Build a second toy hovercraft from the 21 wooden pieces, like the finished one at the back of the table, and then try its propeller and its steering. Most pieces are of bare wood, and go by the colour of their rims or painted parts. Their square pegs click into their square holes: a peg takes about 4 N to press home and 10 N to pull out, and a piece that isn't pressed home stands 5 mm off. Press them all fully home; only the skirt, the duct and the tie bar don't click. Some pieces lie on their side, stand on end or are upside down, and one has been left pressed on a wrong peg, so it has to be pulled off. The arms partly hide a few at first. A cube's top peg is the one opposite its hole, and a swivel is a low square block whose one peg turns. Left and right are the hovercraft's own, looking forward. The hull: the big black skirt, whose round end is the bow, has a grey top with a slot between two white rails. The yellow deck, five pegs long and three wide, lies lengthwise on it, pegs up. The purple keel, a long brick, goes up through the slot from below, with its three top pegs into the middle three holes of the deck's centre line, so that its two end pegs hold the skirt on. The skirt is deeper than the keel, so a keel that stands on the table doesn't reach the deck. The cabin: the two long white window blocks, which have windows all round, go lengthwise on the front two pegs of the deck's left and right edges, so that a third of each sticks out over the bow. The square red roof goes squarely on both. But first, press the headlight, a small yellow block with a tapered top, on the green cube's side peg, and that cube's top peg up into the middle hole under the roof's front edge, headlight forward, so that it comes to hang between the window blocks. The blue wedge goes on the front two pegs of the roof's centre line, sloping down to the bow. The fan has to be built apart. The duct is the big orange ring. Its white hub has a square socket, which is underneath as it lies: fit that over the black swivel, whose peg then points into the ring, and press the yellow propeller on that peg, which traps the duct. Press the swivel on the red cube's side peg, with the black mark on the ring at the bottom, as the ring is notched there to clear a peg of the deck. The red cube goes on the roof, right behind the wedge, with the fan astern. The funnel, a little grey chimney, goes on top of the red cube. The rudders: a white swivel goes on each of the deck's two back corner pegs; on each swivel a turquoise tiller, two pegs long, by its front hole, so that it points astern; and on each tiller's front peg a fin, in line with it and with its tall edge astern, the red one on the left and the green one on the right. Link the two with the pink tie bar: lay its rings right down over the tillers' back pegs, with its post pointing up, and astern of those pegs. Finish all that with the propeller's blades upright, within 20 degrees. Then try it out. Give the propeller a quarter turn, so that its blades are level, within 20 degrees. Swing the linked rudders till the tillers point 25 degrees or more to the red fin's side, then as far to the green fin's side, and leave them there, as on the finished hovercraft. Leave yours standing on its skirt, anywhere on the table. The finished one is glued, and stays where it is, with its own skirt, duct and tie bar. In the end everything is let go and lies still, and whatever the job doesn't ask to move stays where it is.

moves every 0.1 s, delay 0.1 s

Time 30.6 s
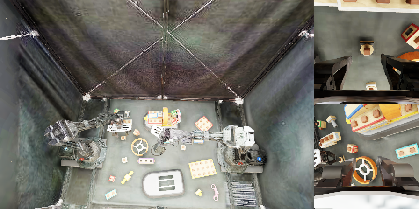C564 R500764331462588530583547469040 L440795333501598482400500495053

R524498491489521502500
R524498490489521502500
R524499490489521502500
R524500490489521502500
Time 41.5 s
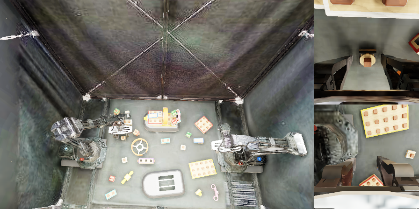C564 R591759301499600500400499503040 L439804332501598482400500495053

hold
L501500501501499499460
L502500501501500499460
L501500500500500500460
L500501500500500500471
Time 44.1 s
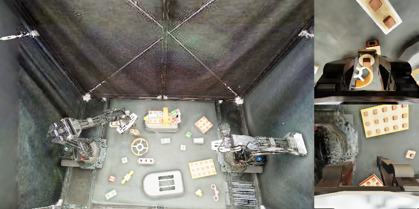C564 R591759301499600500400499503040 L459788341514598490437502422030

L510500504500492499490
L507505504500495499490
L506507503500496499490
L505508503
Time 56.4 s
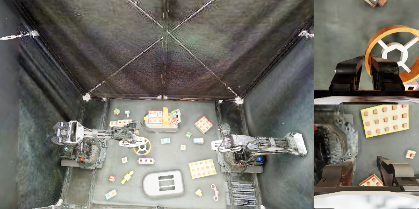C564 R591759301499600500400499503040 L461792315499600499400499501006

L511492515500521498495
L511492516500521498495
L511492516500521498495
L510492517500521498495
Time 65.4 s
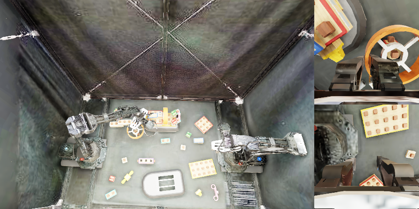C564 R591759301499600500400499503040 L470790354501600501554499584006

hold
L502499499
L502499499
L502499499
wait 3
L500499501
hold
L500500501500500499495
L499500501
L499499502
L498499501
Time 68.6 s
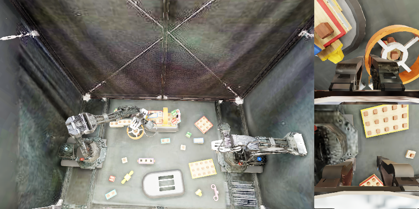C564 R591759301499600500400499503040 L469791354501600500554499584006

L499506499
L498506499
L499506499
L499504499
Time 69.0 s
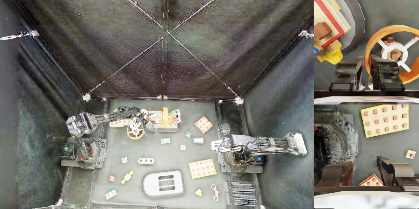C564 R591759301499600500400499503040 L469792354500600500554500584006

L500502499
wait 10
L500502500
L500504500
L501505500
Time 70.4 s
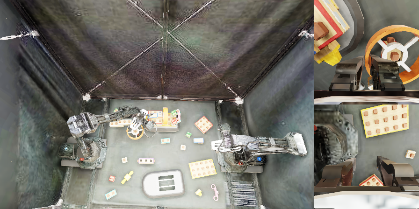C564 R591759301499600500400499503040 L469793354499600500555501584006

L501506499
L500505500
L499503499
L498503499
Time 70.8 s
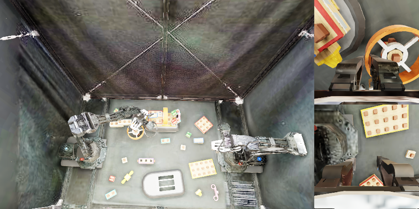C564 R591759301499600500400499503040 L469794354500600500555500584006

L499503499
L499502499
L499503499
L498503499
L498502499
hold
L499500499500500500516
L499500499500500500516
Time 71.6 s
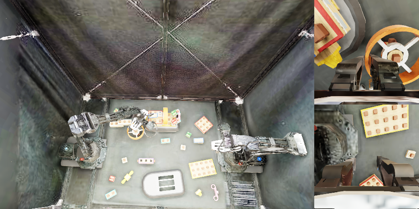C564 R591759301499600500400499503040 L469794354500600500555500584008

L499499500500500500513
hold
hold
hold
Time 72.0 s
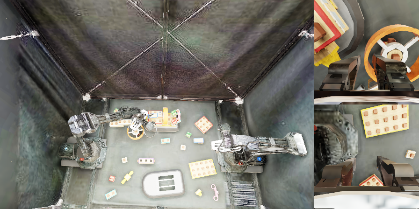C564 R591759301499600500400499503040 L469794354499600500555500584021

L500479500
L501459500
L512444498501496499500
L524438495501491497500
L534455488501487496500
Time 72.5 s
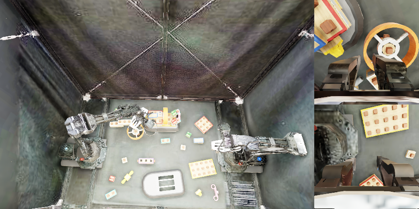C564 R591759301499600500400499503040 L471781353497600499550502586021

L540471483502485495500
L537484484502486496500
L537492482501486497500
L537495482500485497500
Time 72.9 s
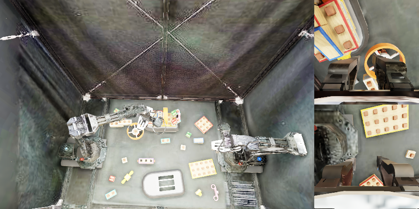C564 R591759301499600500400499503040 L482774347501600500533499594021

L535496482500487497500
L535496478500486496500
L536496476500485496500
L534496476500486496500
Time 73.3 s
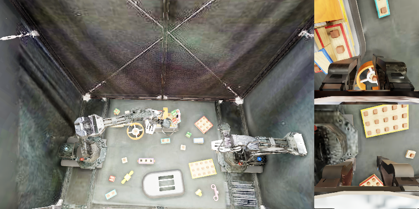C564 R591759301499600500400499503040 L494775341503600501515499599021

L533500474499487496500
L533503474499486496500
L532506473499487496500
L525515480500490496500
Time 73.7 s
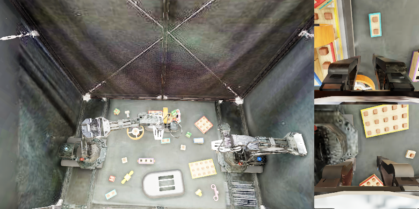C564 R591759301499600500400499503040 L503777332505600500498500600021

L519523485500494497500
L513527492500496497500
L509523495500497498500
L505520496
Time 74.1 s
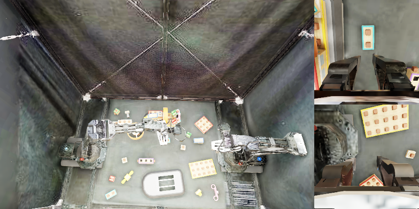C564 R591759301499600500400499503040 L508786328508600500492500600021

L503517497
L501515499
L502512498
L502508499
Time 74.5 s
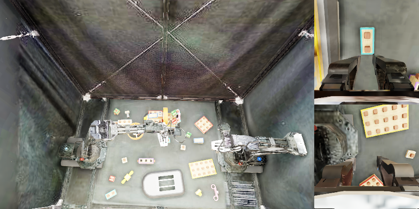C564 R591759301499600500400499503040 L509792328508600500491500600021

L502507499
L502507499
L501507498
L502506499
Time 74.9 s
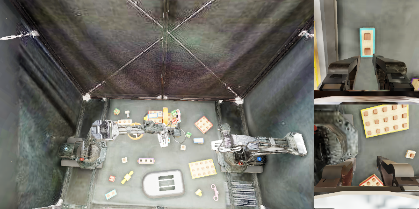C564 R591759301499600500400499503040 L509795328508600500491500600021

L502503499
L502501498
L502498499
L501498499
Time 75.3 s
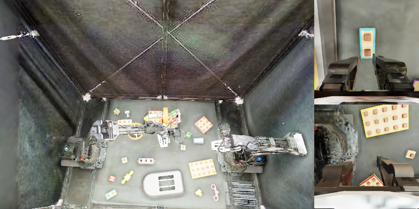C564 R591759301499600500400499503040 L509797328508600500491500600021

L501498499
L501498499
L501499499
hold
L501498500
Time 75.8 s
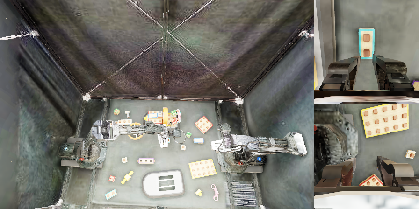C564 R591759301499600500400499503040 L509797328508600500491500600021

hold
L501497501
L501498500
hold
L501498500
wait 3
L500499500500500500532
L501499500500500500532
L501499500500500500520
hold
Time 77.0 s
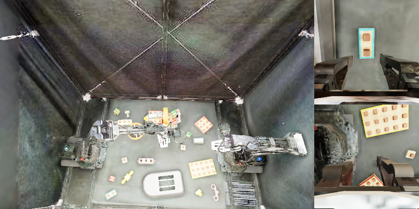C564 R591759301499600500400499503040 L509797327508600500491501600052

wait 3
L500502500
L501504501
L501507500
L500510500
L499510500
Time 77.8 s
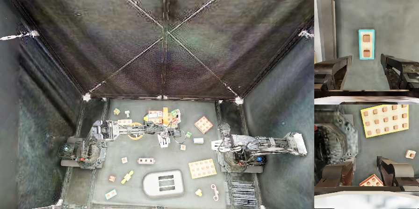C564 R591759301499600500400499503040 L510797328509600501491500600052

L498513500
L497514500
L496514500
L496516499
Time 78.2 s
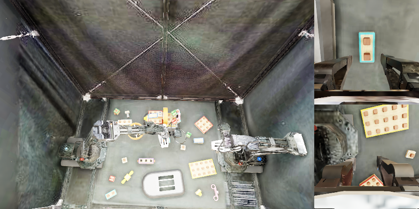C564 R591759301499600500400499503040 L511798328510599501491500600052

L495516499
L495515499
L495516499
L495517499
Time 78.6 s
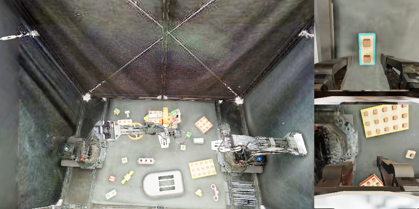C564 R591759301499600500400499503040 L511801328510599501491500600052

L495516499
L495512499
L495509499
L494509499
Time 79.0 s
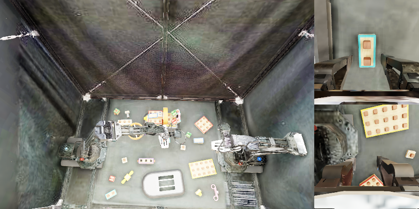C564 R591759301499600500400499503040 L511802328510599501491500600052

L494509499
L496506499
L497504500
L498503500
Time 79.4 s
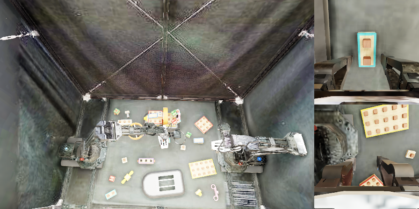C564 R591759301499600500400499503040 L510804328509600500491500600052

hold
hold
hold
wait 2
L500499500500499500460
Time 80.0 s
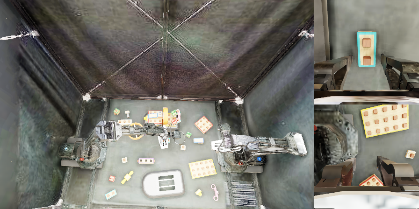C564 R591759301499600500400499503040 L509805328508600500491500600052

L500499500500499500460
L500499500500500500460
L500499500500500500470
L501499500500500500470
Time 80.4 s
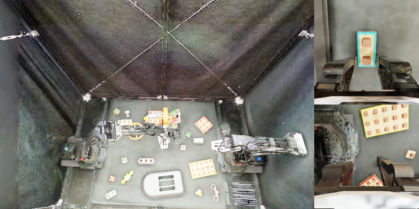C564 R591759301499600500400499503040 L509805328508600500491500600031

L501499500500500500470
hold
hold
hold
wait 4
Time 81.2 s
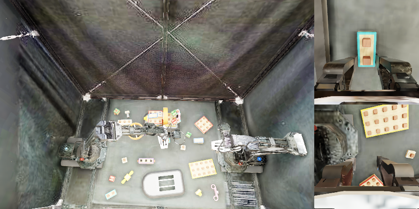C564 R591759301499600500400499503040 L509805328508600500491500600031

L496484498
L492468496
L480468490500502499490
L469475486500503498490
L461485484500503498490
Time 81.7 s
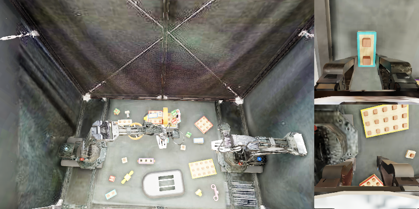C564 R591759301499600500400499503040 L503798325507600500492501600031

L474490489500503498490
L472494490
L467496489500503499490
L460495486500504499490
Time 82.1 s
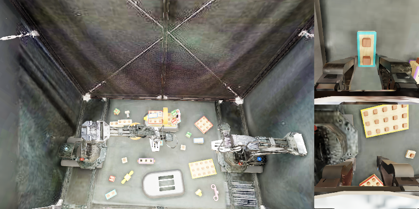C564 R591759301499600500400499503040 L493796321508600500494500600031

L472496490500503499490
L471498491500503499490
L465501491500503500490
L458502489500504500490
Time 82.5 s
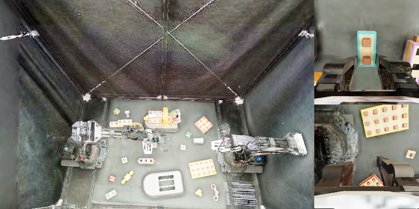C564 R591759301499600500400499503040 L483796317508600500497500600031

L471502492
L472503493
L470506494500502500490
L470506494
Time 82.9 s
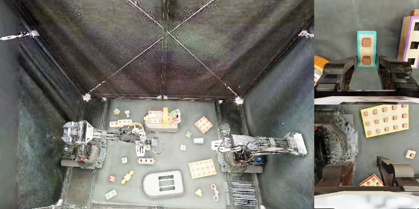C564 R591759301499600500400499503040 L473796314508600500500500600031

L473505495500502500490
L479505497
L487509497
L492512498
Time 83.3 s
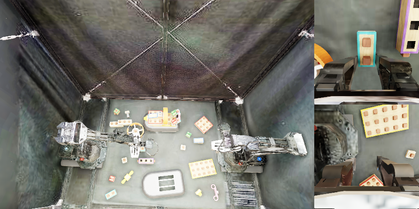C564 R591759301499600500400499503040 L467797312509600500501500600031

L494513499
L494514500
L493515500
L494514500
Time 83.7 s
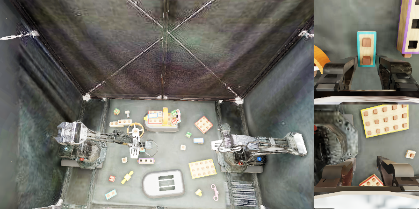C564 R591759301499600500400499503040 L467800312510599500502500600031

L493515500
L493513500
L493510500
L494507499
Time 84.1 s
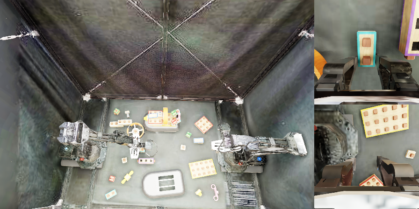C564 R591759301499600500400499503040 L466802312511599500502500600031

L493507499
L493507499500501503490
L495505500
L497502500
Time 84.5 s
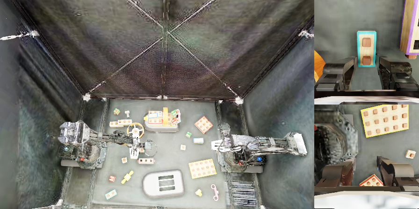C564 R591759301499600500400499503040 L465803312509600500502500600031

hold
hold
L498501500
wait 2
L500499500500500500515
L500498500500500500515
L501498500500500500514
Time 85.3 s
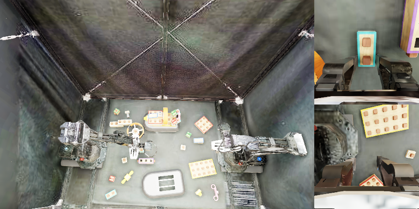C564 R591759301499600500400499503040 L464804312508600500502500600042

hold
L502498500
L502499500
L502499500
hold
L502499500
L502499500
L502498500
L502498500
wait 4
L501479500500500499508
L500459500500500499508
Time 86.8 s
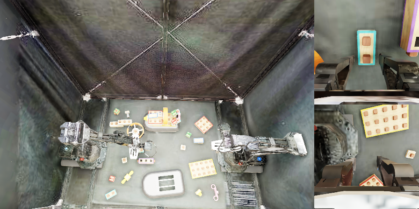C564 R591759301499600500400499503040 L464802312508600500502500600048

L498445509500500500505
L496442518501500501500
L492459531501498503500
L489476541502497503500
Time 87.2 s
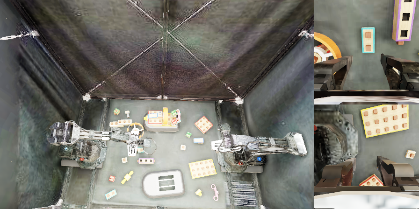C564 R591759301499600500400499503040 L464784316507600500504500600052

L486488545502497504500
L490493532501497503500
L488496531501497503500
L485497534501498503500
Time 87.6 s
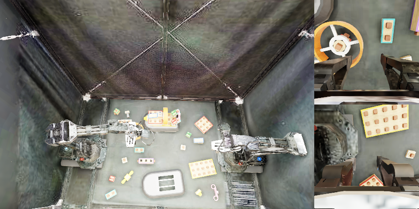C564 R591759301499600500400499503040 L459781327503600501503498600052

L482497540501498503500
L486497532501497502500
L484497530500497503500
L480497531500498503500
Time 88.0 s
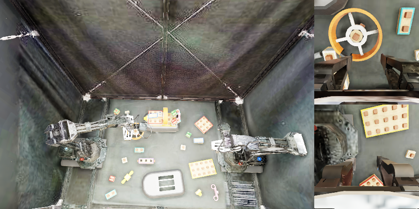C564 R591759301499600500400499503040 L454781337500600502502498600052

L475498537500497504500
L481498529500497503500
L478498527499497503500
L477499525499498503500
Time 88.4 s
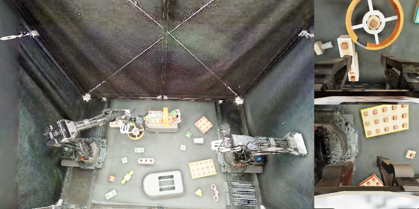C564 R591759301499600500400499503040 L447780347496600502501498600052

L475499526499497503500
L478498523499497503500
L484498516499498502500
L488503512
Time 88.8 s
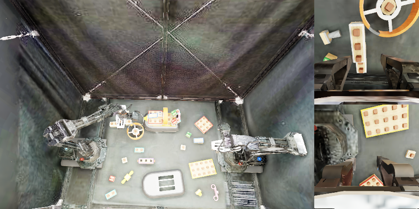C564 R591759301499600500400499503040 L439780354493600501499499600052

L491507509499499501500
L490510508
L489511505498498503500
L489512504498498503500
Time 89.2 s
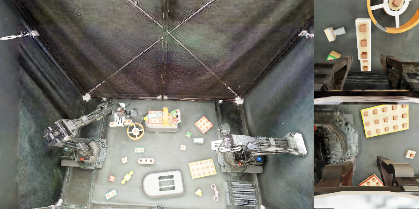C564 R591759301499600500400499503040 L438780357494600502499498600052

L490512503498498503500
L489512503498499502500
L489513502498499502500
L491510501498499502500
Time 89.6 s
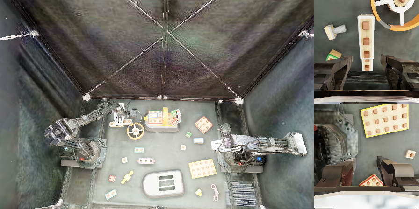C564 R591759301499600500400499503040 L436783358493600501499499600052

L493508500498498502500
L494506499498499502500
L494506500498498502500
L494506499498498502500
L494506499
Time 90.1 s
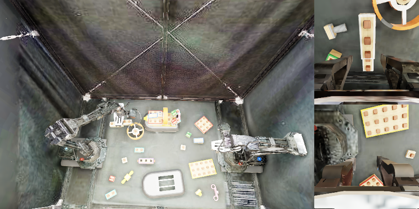C564 R591759301499600500400499503040 L436784359493600501499499600052

L495504499
L497503499
L498502499
hold
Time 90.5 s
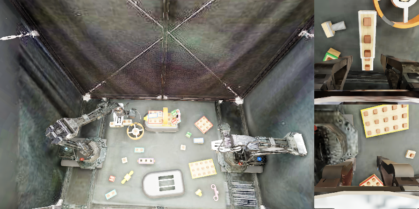C564 R591759301499600500400499503040 L435785358492600500498500600052

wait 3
L500502500
L500505500
L500507501
L500509500
